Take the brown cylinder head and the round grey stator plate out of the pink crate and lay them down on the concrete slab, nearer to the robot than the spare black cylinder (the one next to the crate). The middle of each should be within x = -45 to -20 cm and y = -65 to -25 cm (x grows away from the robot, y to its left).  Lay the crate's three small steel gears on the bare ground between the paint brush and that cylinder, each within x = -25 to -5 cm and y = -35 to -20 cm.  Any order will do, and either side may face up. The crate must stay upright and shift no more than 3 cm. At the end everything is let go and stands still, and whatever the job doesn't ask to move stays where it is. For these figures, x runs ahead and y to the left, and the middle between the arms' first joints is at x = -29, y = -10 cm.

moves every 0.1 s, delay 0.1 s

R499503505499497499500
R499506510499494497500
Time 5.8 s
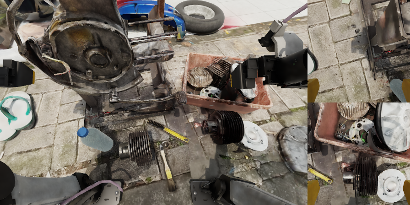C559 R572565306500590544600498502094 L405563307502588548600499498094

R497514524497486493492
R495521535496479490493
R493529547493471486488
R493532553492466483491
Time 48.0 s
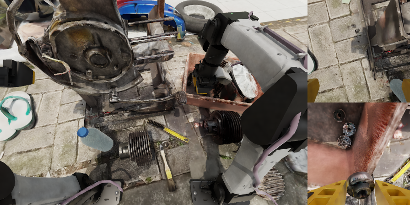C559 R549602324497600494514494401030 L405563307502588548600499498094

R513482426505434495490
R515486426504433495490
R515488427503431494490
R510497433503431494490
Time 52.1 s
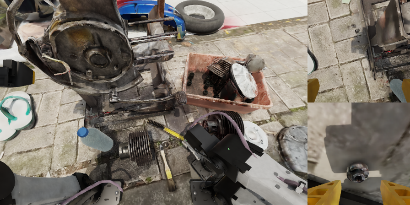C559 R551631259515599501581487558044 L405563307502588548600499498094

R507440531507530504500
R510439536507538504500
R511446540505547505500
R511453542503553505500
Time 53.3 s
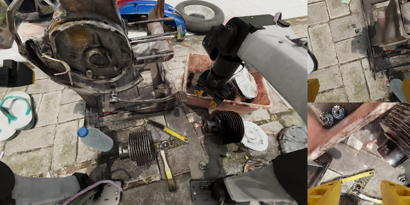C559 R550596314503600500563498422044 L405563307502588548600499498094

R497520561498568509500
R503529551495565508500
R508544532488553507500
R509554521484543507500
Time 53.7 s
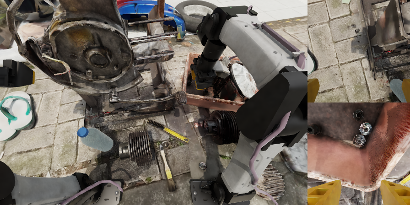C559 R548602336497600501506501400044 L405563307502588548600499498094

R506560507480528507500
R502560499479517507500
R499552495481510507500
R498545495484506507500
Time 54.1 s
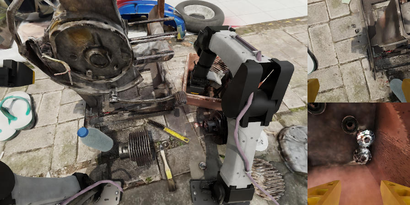C559 R550621339492598482480481404044 L405563307502588548600499498094

R499534496488504506500
R500527496490504505500
R501518497493503504500
R502513497495503504500
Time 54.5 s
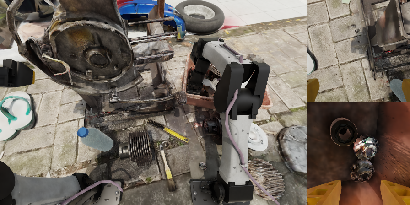C559 R549631338488595471479469407044 L405563307502588548600499498094

R502509497496503504500
R502507497496503503500
R502507497497503503500
R502507497497502502500
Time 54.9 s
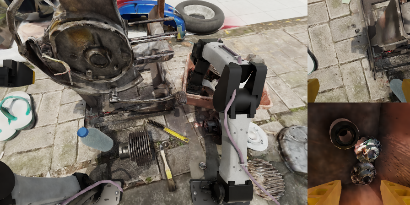C559 R549632338487594469479467408044 L405563307502588548600499498094

R502507497497502502500
R502507497497502502500
R502507497497502502500
R502505497498502502500
R500502498
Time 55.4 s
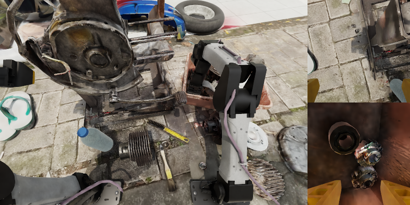C559 R550634338485594468478465409044 L405563307502588548600499498094

R499501498
R499501498
R500501498
R500501498
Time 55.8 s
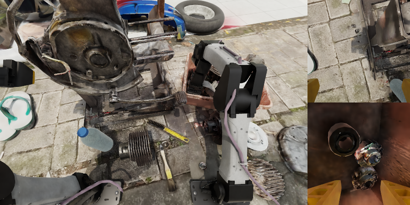C559 R550634338484593468477465409044 L405563307502588548600499498094

R500501498
hold
hold
hold
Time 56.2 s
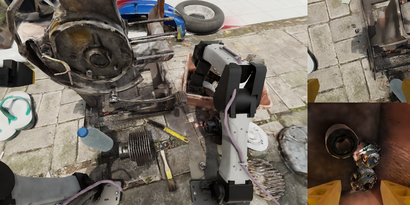C559 R550634337484593467477464409044 L405563307502588548600499498094

hold
R499501496499499500492
R497502492498499500492
R497503493499499500495
R498502496
R499502495
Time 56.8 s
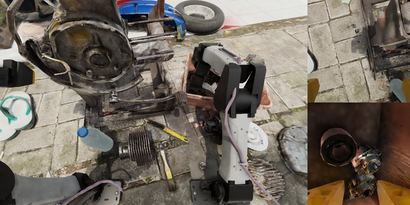C559 R550636336484593466477464410036 L405563307502588548600499498094

R499505495
R498507494
R498508494
R499508494
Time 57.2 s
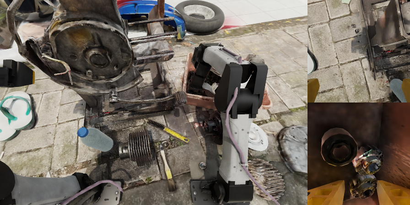C559 R550636337484593468477465409036 L405563307502588548600499498094

R499508493497500500500
R498509493497500500491
R498509492497500500491
R499509494497500500469
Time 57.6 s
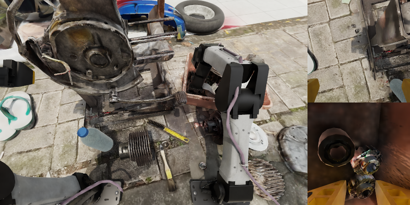C559 R550636336483593468477465409030 L405563307502588548600499498094

R499508495497500500471
R499508496497500499472
R499508496497499499472
R499508496497500499490
R499508496497500500490
R499508496497500500490
R499508496497500500490
R499508496
R499508496
R499508496
R499508496
R499508496
R499508496
R499508496
R500503499
R501498501498500499490
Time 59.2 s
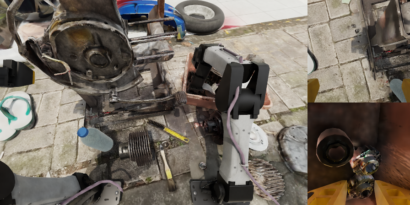C559 R550636336483593468477465409030 L405563307502588548600499498094

R502491503501500499490
R503484504504500498490
R503470506508500497490
R504456509513501496490
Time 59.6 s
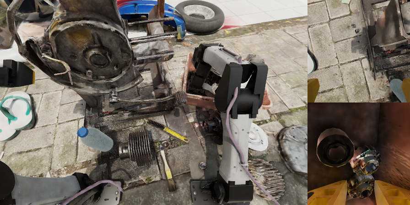C559 R550636336483593467477464410030 L405563307502588548600499498094

R503436510519500494490
R502417511526500492490
R498406507530493492490
R494406500529487493490
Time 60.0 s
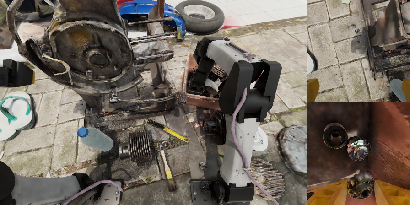C559 R550625337487597478477475406030 L405563307502588548600499498094

R494421483523473494490
R496434469518461495490
R502450452513449495490
R508459441511442495490
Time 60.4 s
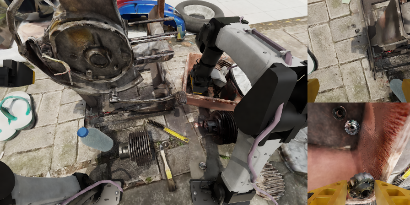C559 R547607331493600494502494400030 L405563307502588548600499498094

R514467422505437493490
R517473419505434493490
R519477426507433495490
R520480428507433495490
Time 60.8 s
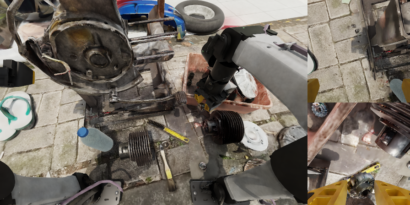C559 R550602304499600491557493418029 L405563307502588548600499498094

R516489433507433495490
R512498437506432494490
R505512447506433494490
R499522456506434494490
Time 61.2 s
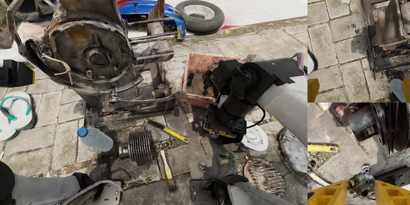C559 R555604277507599493597491478029 L405563307502588548600499498094

R495533471504440494490
R493539482504446494490
R493544495503457493490
R493545503502464492490
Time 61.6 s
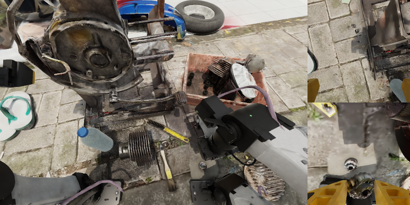C559 R552618267513599498595488530029 L405563307502588548600499498094

R494539509502474493490
R496535509502481493490
R498523509504488496490
R500514509505493498490
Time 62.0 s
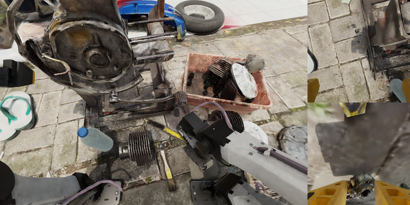C559 R550635267520598499582484555029 L405563307502588548600499498094

R500505510506496499490
R500505509505497500490
R499504510506497500490
R499503510506497500490
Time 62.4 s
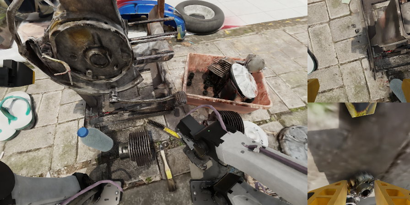C559 R550637267521598499580483557029 L405563307502588548600499498094

R499503510506497500514
R499502510506498501514
R499502510506498501512
R500496506504498500500
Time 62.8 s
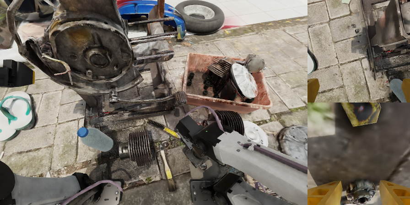C559 R550639268522598500580482558041 L405563307502588548600499498094

R500496506504499500500
R500496506504499500500
R500496506504499500500
R500496506504499500500
R500496506504499500500
R500496506504499500500
R500496506504499500500
R500496506504499500500
R500496506504499500500
R500496506504499500500
R500496506504499500500
R500493506504499500500
R499490506504499500500
R499478506505500502500
R499466505506501503500
R498446511510504507500
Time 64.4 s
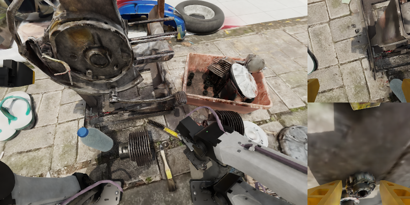C559 R552637265524597496579482559041 L405563307502588548600499498094

R497431518513507511500
R502422527513513513500
R506419532512517514500
R505426547511520512500
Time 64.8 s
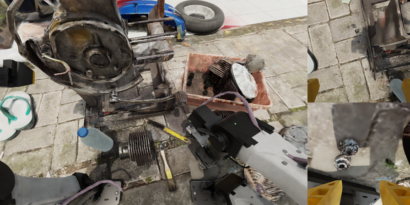C559 R555618266520598496586485549041 L405563307502588548600499498094

R503435558510521510500
R496452570509522508500
R492464575508523507500
R486474581510525507500
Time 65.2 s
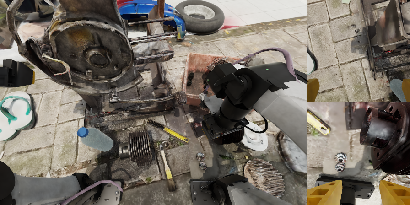C559 R556602285513599495596489527041 L405563307502588548600499498094

R483479585511527506500
R483483585510528506500
R484484585510529506500
R496491573508529506500
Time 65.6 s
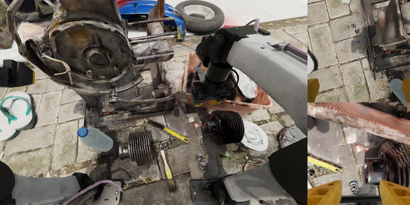C559 R550602312509599494600491504041 L405563307502588548600499498094

R507498561506529505500
R519511541501526504500
R523522528499522503500
R518530515497516502500
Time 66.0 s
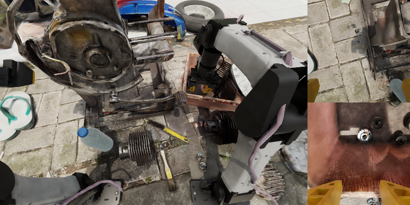C559 R552610329505599489597493478041 L405563307502588548600499498094

R512534511497510501500
R505533505497506501500
R502532502496504501500
R501521503498503501500
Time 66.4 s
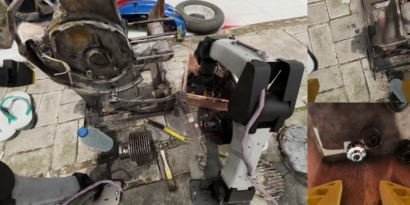C559 R556626331504598479595490470041 L405563307502588548600499498094

R502512505
R502502506503502501500
R502496506503502501500
R502493507504502501500
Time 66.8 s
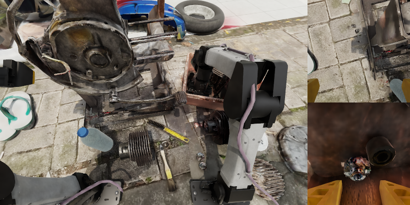C559 R556633330504597475595488470041 L405563307502588548600499498094

R502492507504502501500
R502490507505502501500
R502490507505502501500
R502490507504502501500
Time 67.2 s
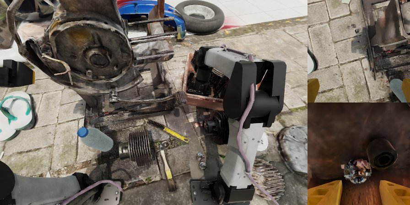C559 R556634330504597475595488470041 L405563307502588548600499498094

R502489507504502501500
R502489507504502501500
R501489507504502501500
R500489507504501501500
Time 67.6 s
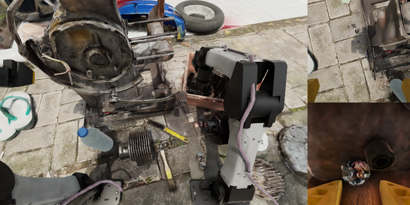C559 R556634330503597475594489468042 L405563307502588548600499498094

R499490507504500500500
R500491505504500500500
R500492503
R500493502
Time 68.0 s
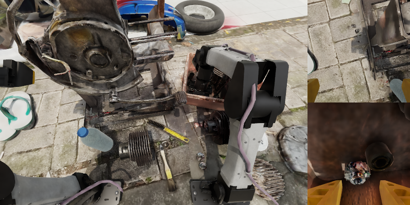C559 R556633331502597476594490468042 L405563307502588548600499498094

R500496502
hold
hold
hold
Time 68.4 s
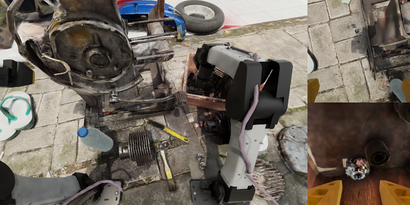C559 R556632332502598478594491467042 L405563307502588548600499498094

R499505499
R498510498
R498514496
R499517492497500500500
R499518491496500500500
R499519491496500500500
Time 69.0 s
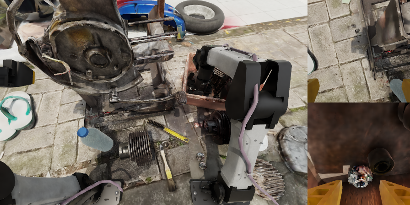C559 R556633333502598481594492467042 L405563307502588548600499498094

R499520491496499500500
R499521491496499500500
R498520492495499500495
R498519493495499500495
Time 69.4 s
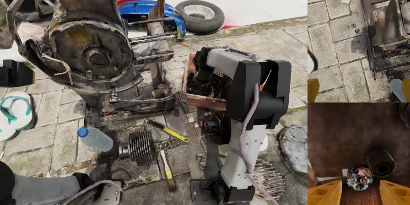C559 R556634332502598481594491466041 L405563307502588548600499498094

R498519493495499500495
R497519494496498501500
R497519494496498501500
R497519494496498501500
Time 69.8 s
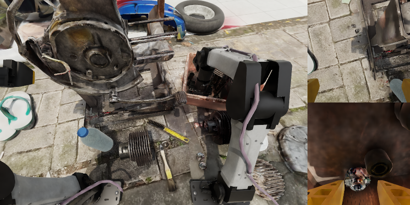C559 R557634332502598481593491465037 L405563307502588548600499498094

R497519494496498501500
R498519493496498501464
R498518493496498501464
R492520496496497503484
R493522494495496501500
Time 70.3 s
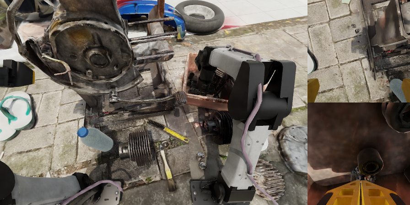C559 R558634332503598481592490463000 L405563307502588548600499498094

R493522494495496501500
R493522494495496501500
R493521494495496501500
R493521494495496501500
R493521494495497501500
R493521494495497501500
R493521494495497501500
R493521494495497501500
R494521494495497502500
R493521494495497502500
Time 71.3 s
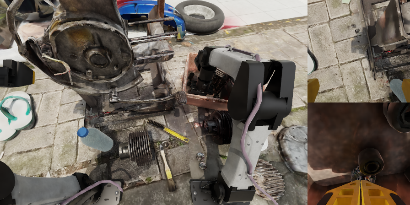C559 R558634332503598481593490464000 L405563307502588548600499498094

R493520494495497502500
R494520494495497502500
R500500500500500500500
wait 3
R500499500
R500497500
R501495499499498500515
R502493498498496500515
R504492498497493499529
R506491498497491499519
R507494497497491498523
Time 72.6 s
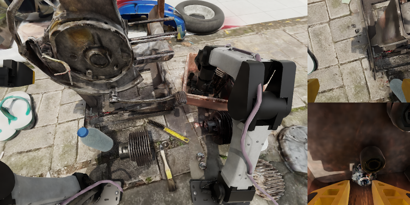C559 R558633332502598481594491467028 L405563307502588548600499498094

R508497496496491498515
R508498497497494497507
R508498499497496497500
R508498499498498497500
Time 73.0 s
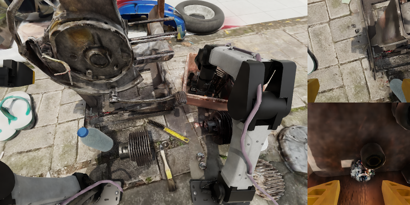C559 R558632331503598479596492475047 L405563307502588548600499498094

R507498499498498497500
R507498499498499497500
R507499500499499497500
R505500500
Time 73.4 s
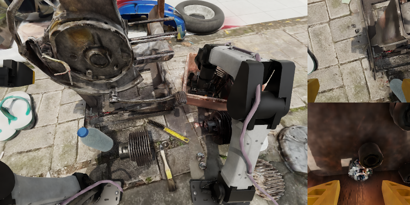C559 R559632331504597478597490476047 L405563307502588548600499498094

R503500499
hold
hold
hold
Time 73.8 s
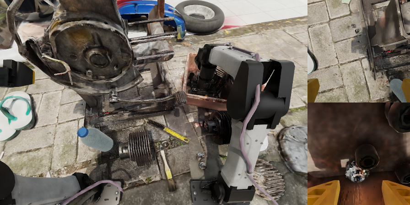C559 R560632331506597478597489477047 L405563307502588548600499498094

hold
R499503499
R499506499500501500500
R500509499
R500512498
R500515496
R500516493497501500500
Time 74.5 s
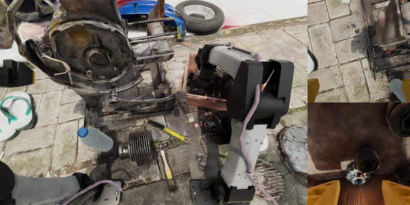C559 R560632332506598479597489477047 L405563307502588548600499498094

R500515493497501500500
R500514494
R499511494
R499508494
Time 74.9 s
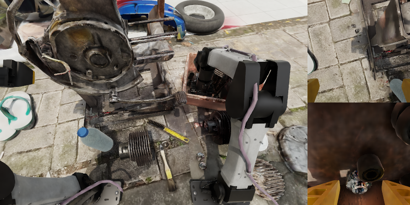C559 R560635332506598479597489477047 L405563307502588548600499498094

R500507494
R500507494
R500507494
R500507494
R500505495
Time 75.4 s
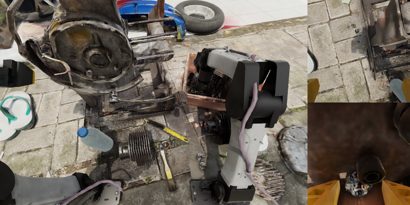C559 R560636331506597478597489477047 L405563307502588548600499498094

R500503497
hold
hold
hold
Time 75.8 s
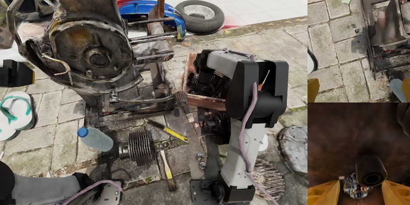C559 R560637330506597477597488477047 L405563307502588548600499498094

R499500500500501500460
R499500500500501500460
R498500500500501501472
R497500501500500502471
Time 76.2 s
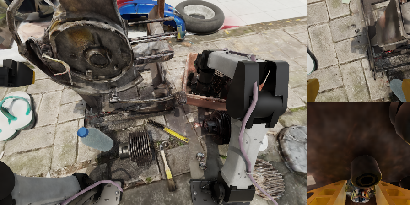C559 R561637330507597477596487476030 L405563307502588548600499498094

R498500501500500501471
R498500501
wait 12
R499497500
R498495500
R497489502502500502490
R495482505503500502490
R495470507504500501490
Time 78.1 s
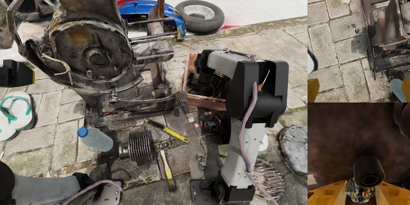C559 R560637330506597476596489476030 L405563307502588548600499498094

R493460511506500501490
R493449511509500500490
R494439511511500499490
R490427507515498498490
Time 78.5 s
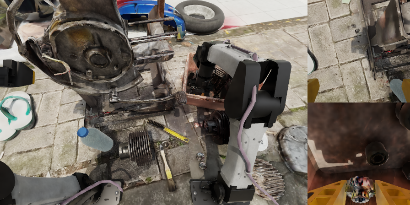C559 R557629332503597477597491476030 L405563307502588548600499498094

R485417505519495498490
R483418490519490498490
R484425476518486497490
R494444453513482496490
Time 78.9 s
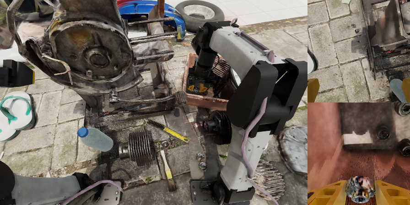C559 R549610333503600491598495481030 L405563307502588548600499498094

R504463434508479495490
R517478423504477494490
R524485419503476493490
R527490417503475492490
